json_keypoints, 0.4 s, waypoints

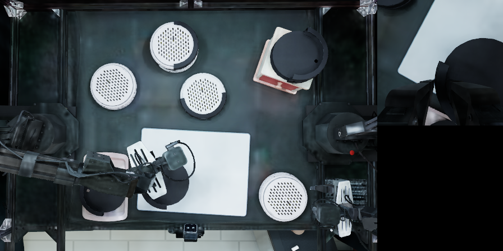R -202 -385 57, 0 40 -91, -100 1 0, 50. L -84 104 108, 11 -16 -98, -89 -45 -2, 16. Camera 2 -5 867, 3 1 -100, 0 -100 -1
{"right": {"points": [-202.5, -433.8, 166.8, -167.3, -385.6, 57.0, -237.3, -385.1, 57.0]}, "left": {"points": [-97.2, 123.6, 226.1, -100.6, 96.2, 107.9, -68.1, 112.7, 108.8]}}

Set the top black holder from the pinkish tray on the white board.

{"right": {"points": [-206.4, -440.0, 169.0, -171.5, -391.5, 59.1, -242.0, -390.9, 59.6]}, "left": {"points": [-83.9, 57.1, 222.4, -80.6, 30.5, 105.0, -62.9, 39.7, 105.1]}}
